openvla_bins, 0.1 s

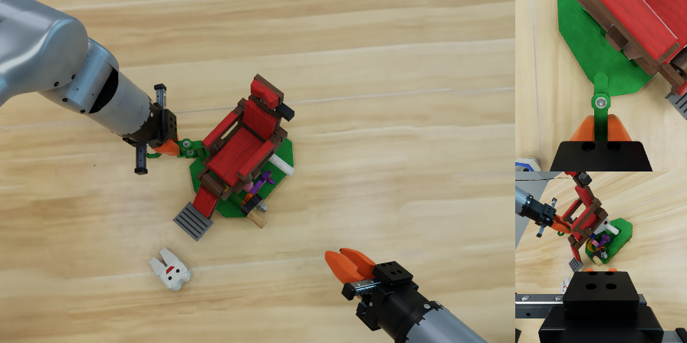R 102 105 563, -50 -43 75, 83 -2 55, 18. L -130 -41 706, 26 27 93, 8 95 -30, 12. Camera 756, 0 -30 -95

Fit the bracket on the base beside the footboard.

128 128 128 128 128 128 53 128 128 128 128 128 128 70
